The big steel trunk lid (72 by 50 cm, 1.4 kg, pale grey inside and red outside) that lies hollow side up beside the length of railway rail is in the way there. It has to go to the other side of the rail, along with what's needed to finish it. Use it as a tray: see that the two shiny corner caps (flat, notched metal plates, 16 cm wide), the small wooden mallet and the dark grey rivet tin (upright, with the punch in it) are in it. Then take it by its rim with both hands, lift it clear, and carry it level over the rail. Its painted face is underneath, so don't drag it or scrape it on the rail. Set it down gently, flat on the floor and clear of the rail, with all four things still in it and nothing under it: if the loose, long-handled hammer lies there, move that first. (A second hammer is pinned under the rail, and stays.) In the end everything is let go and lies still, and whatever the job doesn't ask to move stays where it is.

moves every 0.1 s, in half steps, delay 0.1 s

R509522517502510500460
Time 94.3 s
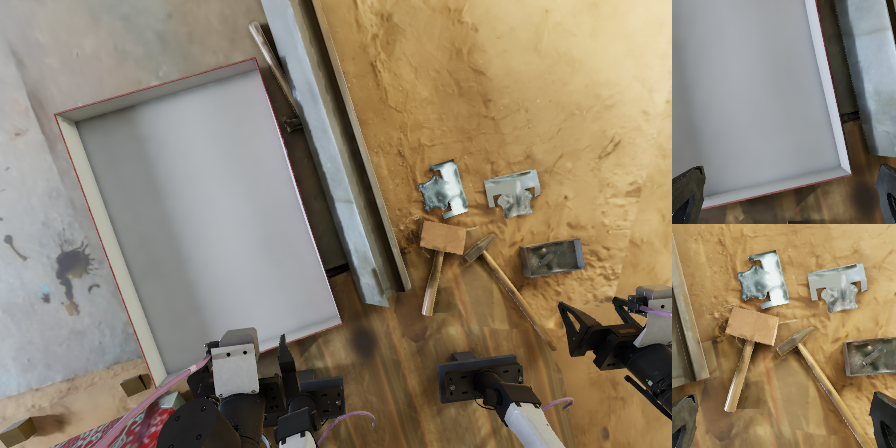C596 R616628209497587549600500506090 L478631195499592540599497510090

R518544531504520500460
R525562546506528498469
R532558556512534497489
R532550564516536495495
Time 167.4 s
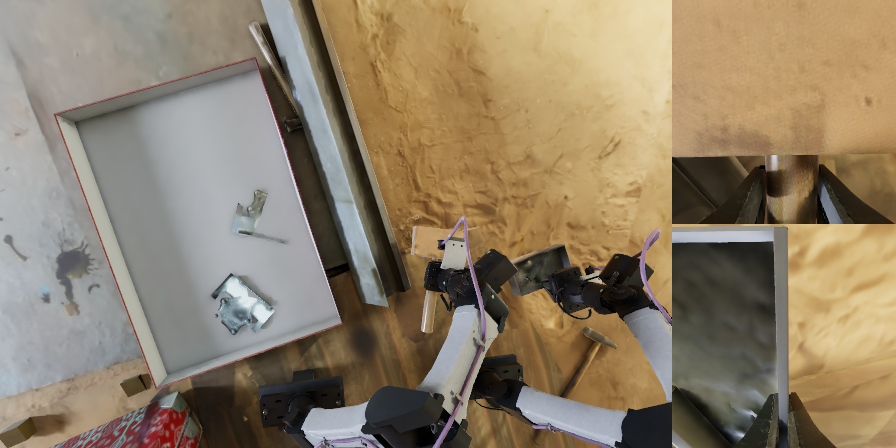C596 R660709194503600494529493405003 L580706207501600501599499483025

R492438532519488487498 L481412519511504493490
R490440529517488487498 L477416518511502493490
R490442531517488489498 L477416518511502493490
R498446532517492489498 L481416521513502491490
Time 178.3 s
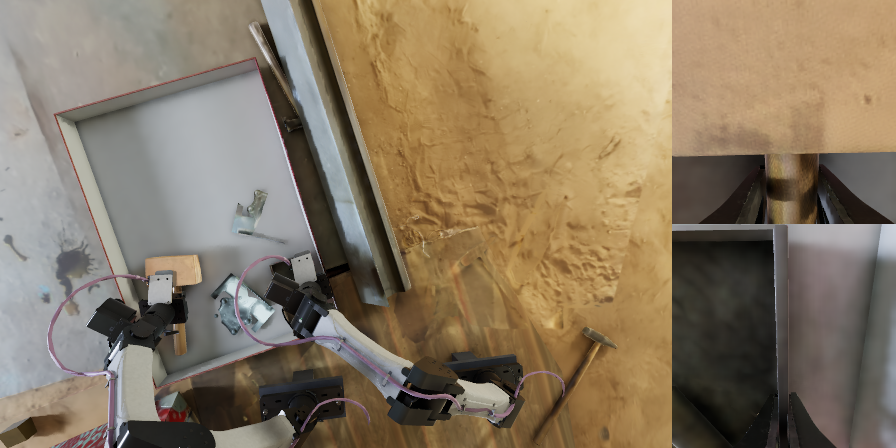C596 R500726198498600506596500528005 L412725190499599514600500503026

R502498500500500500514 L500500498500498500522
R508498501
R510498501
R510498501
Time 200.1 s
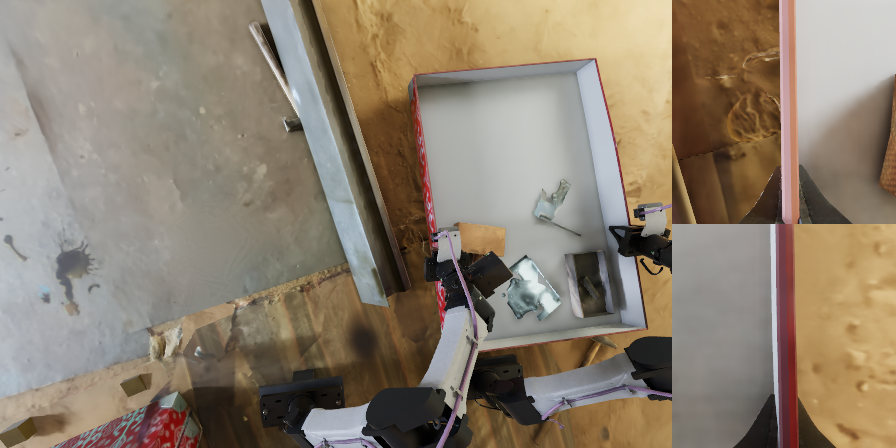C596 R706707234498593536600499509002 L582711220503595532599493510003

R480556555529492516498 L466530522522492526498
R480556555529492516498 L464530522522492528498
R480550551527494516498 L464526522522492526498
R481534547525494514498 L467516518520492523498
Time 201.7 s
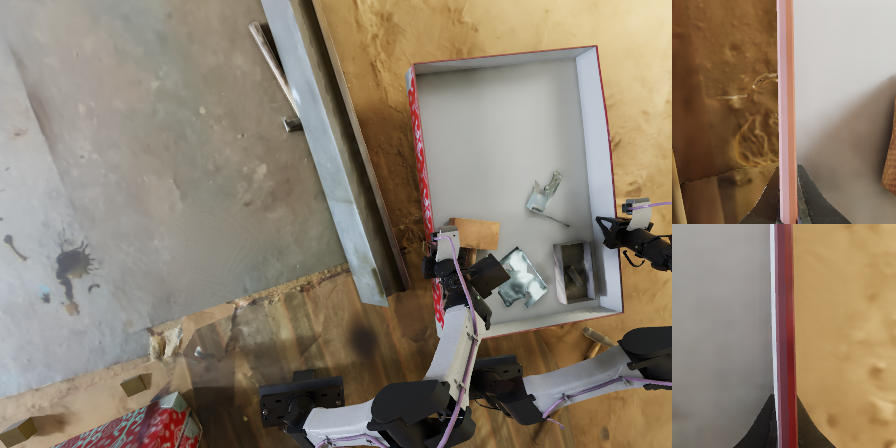C596 R704716240491588547599503512002 L581715223495591542599500512002

R496490500 L484502495497498508498
R496490500 L484504495498498506498
R496492500 L486506497
R498492500 L488506497
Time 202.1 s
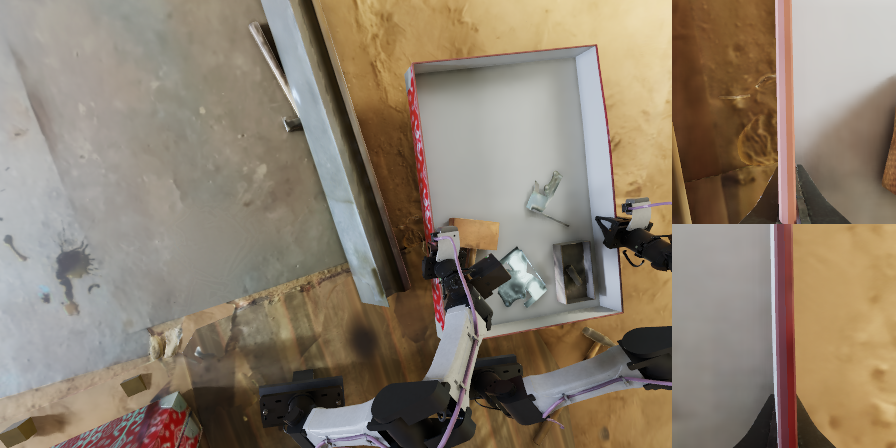C596 R704716240491588547599504512002 L580714222494591542599501512002

R498492500 L488504497
R500492500 L490504497
R500492502 L492504499
R502492502 L492504499
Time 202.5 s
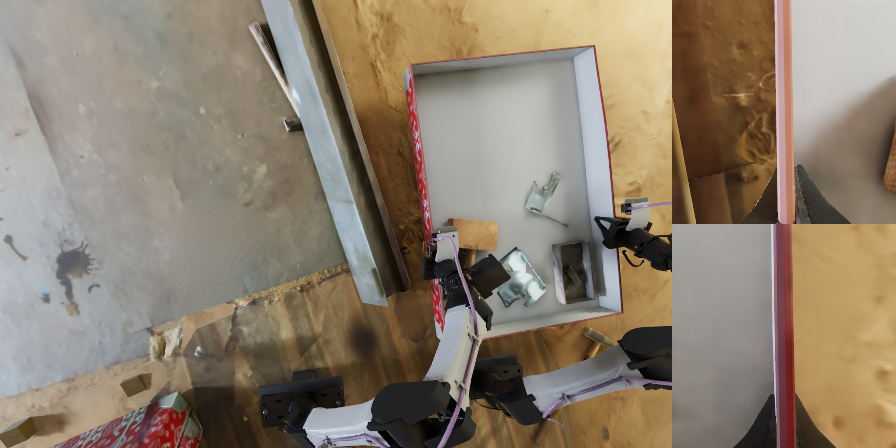C596 R703716240490588547599505513002 L580714222493591541599502513002

R502492502 L494504500
R502492500 L494504500
R502492500 L494504500
R502492500 L496504500
R502492500 L496504500
R504492502 L496504500
R504492502 L496504500
R504492502 L496502500
R504492500 L496504500
R504494500 L496502500
R504494502 L498502500
R506492500
R506492500
R506512498494502498498 L500516498496502502499
R506526498490502497498 L500526496492502501499
R506534496488502499498 L498532496490502501499
R505548492488502499498 L498542494490502503499
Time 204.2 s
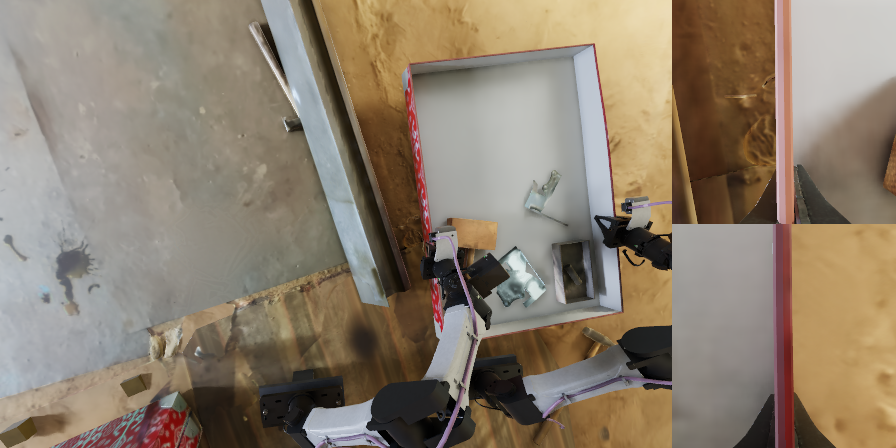C596 R703714241489588547599505514002 L579714223493591541599501514002

R505566484488504501498 L497550490488502505499
R504578476486504503498 L497554486487504507499
R502584476486504503498 L495554484485504507499
R500590476488504505498 L491554483487504507498
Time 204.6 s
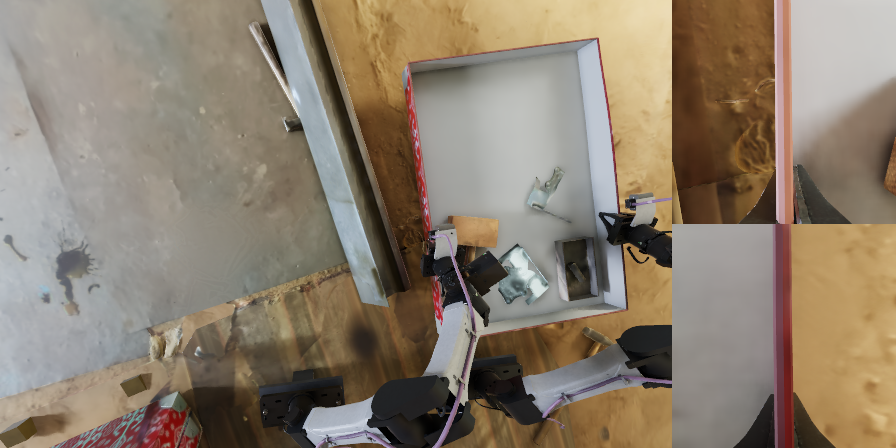C596 R704713243491588547599502514002 L580716224495591542599499514002

R498590476488504505498 L489552483487504509498
R498594476488504505498 L489552483487504509498
R496596476488504505498 L489554483487504509498
R496596474487504507498 L487554481487504509498
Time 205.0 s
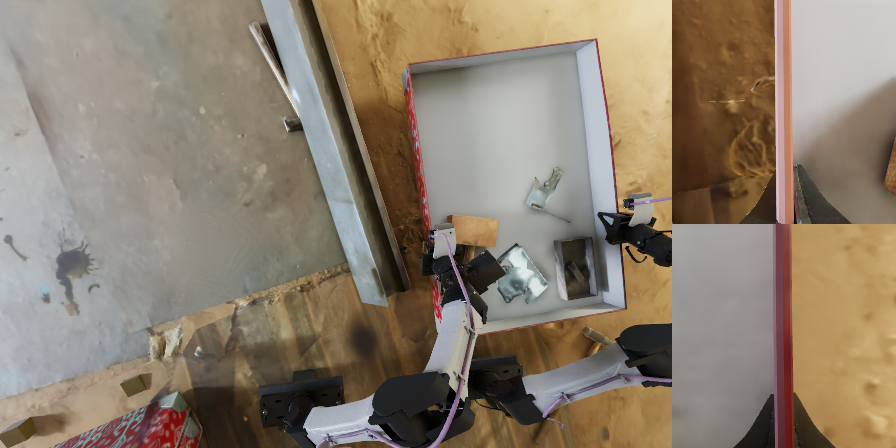C596 R704714243492588548599502514002 L580718224495591542599499514002

R496592474487504507498 L487548481487504509498
R494588474487504507498 L487544481487504509498
R494584474487504507498 L487540481487504509498
R496580474488504505498 L487540481487504509498
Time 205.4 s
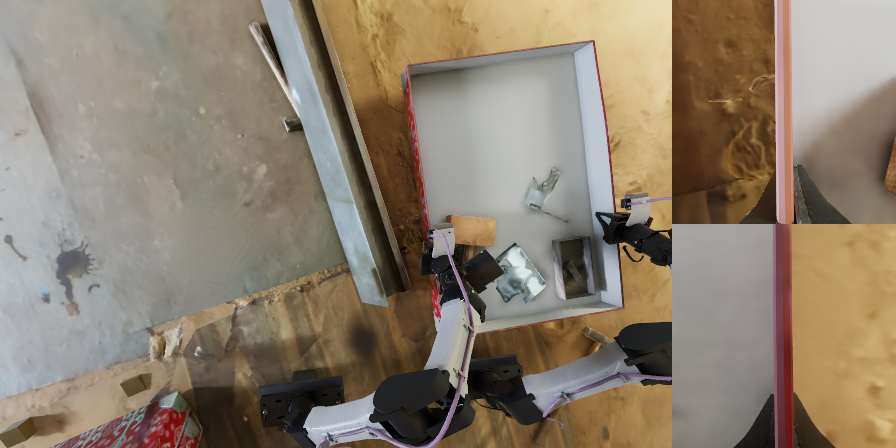C596 R704716243492588547599502514002 L580720224495591542599499514002

R496580474488504505498 L487540481487504509498
R496576474488504505498 L487536481487504509498
R496562476488504505498 L489526483489504507498
R497538480492504503498 L491514485491502507498
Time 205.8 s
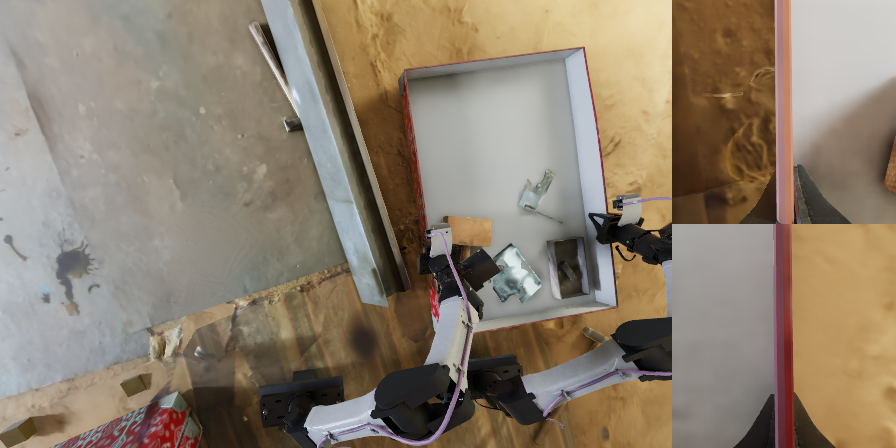C596 R703722242490589545599504514002 L580723223494592539599501514002

R501518488 L495506492496502504498
R501518490 L496506494
R501516490 L496506494
R501516490 L496504494
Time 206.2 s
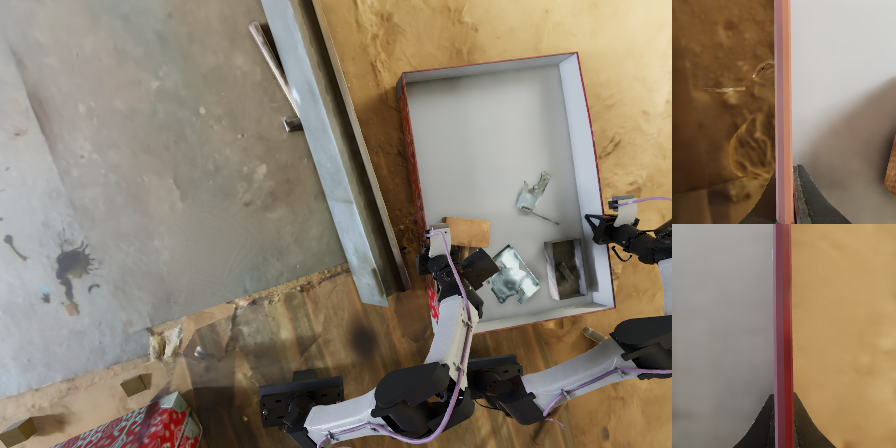C596 R703724241490589544599504514003 L579724223493592538599502514003

R501516490 L498504494
R501516490 L498504494
R501516490 L496504494
R501514492 L498504496
R501514492 L496506494
R501514492 L496506496
R501512492 L496506496
R501512492 L498506496
R501512492 L498506496
R501512492 L498506496
R501512492 L498506496
R501512492 L498506496
R501512492 L498506496
R501512492 L498506496
R501510492 L498506496
R501510492 L498506496
R500510494 L498506496
R500510494 L498506496
R500510494 L498506496
R500510494 L498504496
R500508494 L498502496
R500506494 L498500496
R500506494496502500538 L498500496498500502538
R500506494496502500538 L498500496498500502538
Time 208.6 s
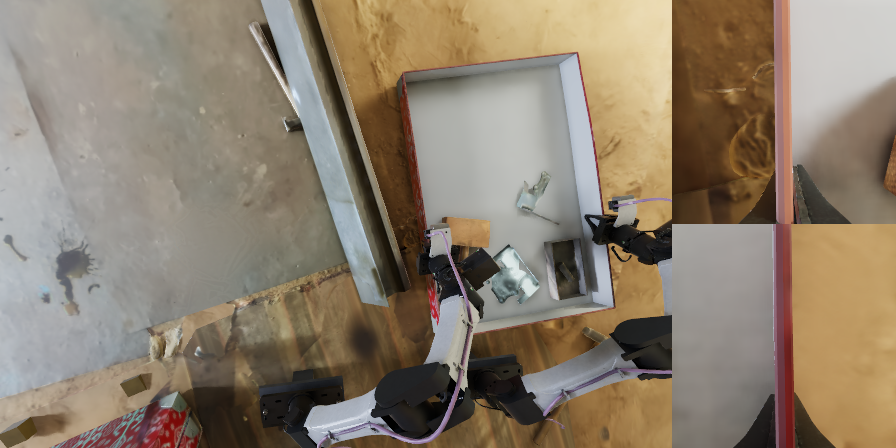C596 R704724241491589545599504512009 L579724223492592538599503513009

R491508491494496502524 L500500496498500498524
R466512492490488505500 L510498497500498494500
R466512492488486503500 L514498497501496492500
R466512492488486503500 L514500495501496492500
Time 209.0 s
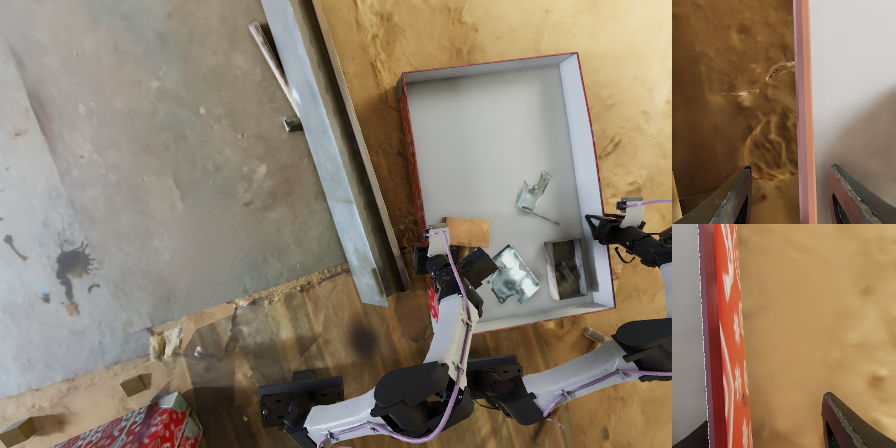C596 R708723241494587549600503506039 L577724223490592538599506512039

R467484484488486503500 L515472487501498492500
R470456476490488505500 L513446481500498494500
R472414464491492507500 L512406469
R473372458495494508500 L517366461500498494500
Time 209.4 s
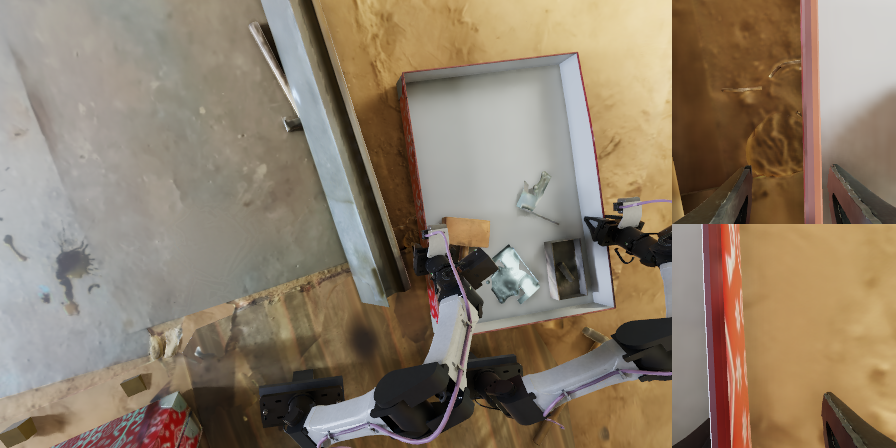C596 R707724239495589545600501509039 L577722222489592537599506513039

R479338450499494508500 L519346451503500492500
R482326447502494506500 L514346445
R473378458499494510500 L503396456
R458434473497492516500 L494448472
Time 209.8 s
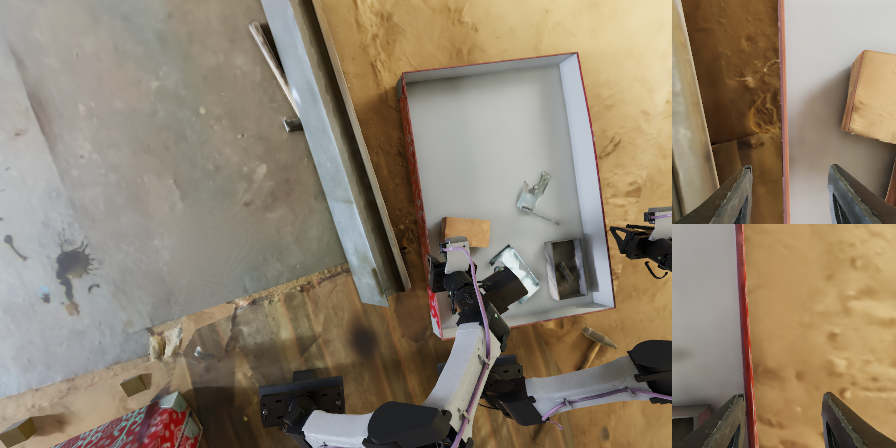C596 R711703233498589545600498508039 L581701216494592539599502512039

R449476488495492518500 L491482485496496504500
R448488496497492518500 L492492493
R454486501499492516500 L498490498
R456484503499492514500 L502490500
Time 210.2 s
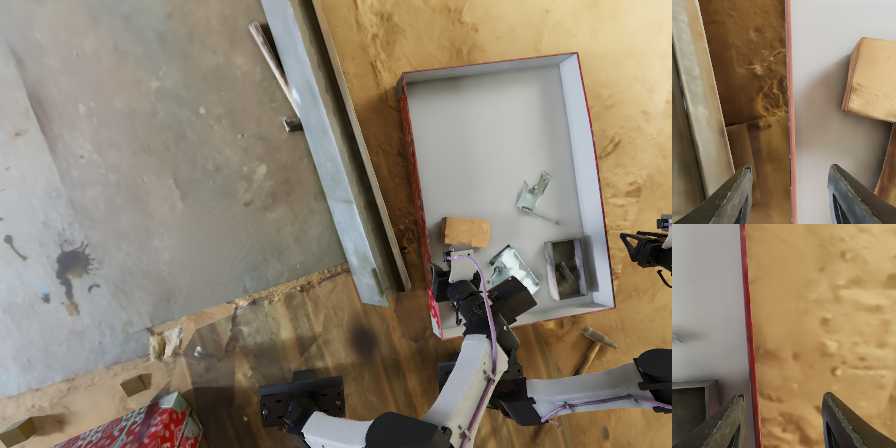C596 R711700230497590544600499508039 L580698212492592537599504512039

R460484505499492512500 L504490502
R470482506501494510500 L504492502
R482482505502496506500 L504492502
R496482502 L502494502
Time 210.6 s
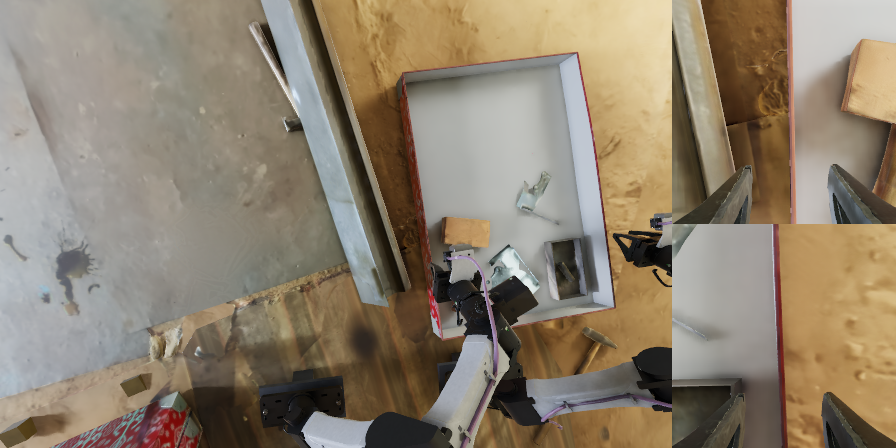C596 R706700230490590542599505511039 L580697212492592537599504513039

R506482500
R508484503
R508490501
R506496500
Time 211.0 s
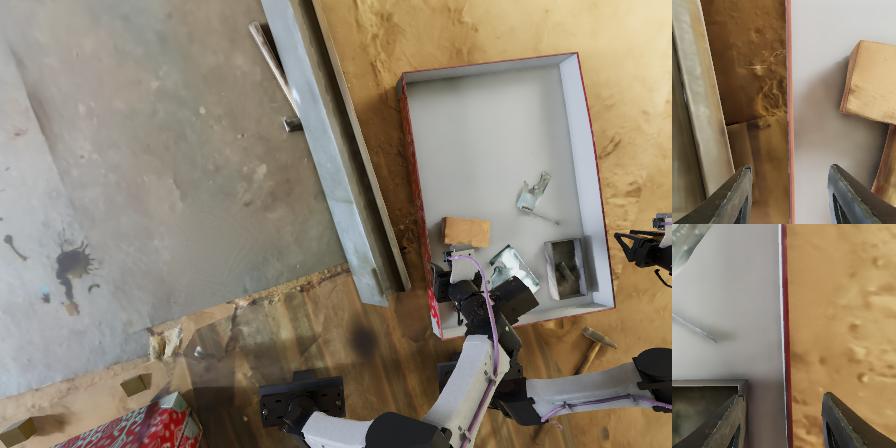C596 R705698230490590543599505512039 L580697213492592537599504513039

R504502498
R504504498
R502504498
hold
